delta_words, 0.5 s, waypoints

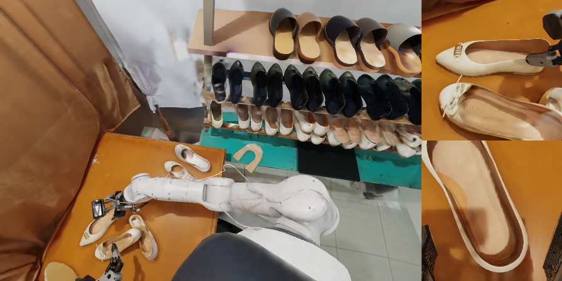R -452 871 51, -75 59 -30, -37 0 93, 89. L -398 743 -122, -72 24 65, 66 -2 75, 120. Camera 953, 0 91 42, 100 0 0

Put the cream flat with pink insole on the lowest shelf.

R down 34 near 2 tipaway 0 close 3
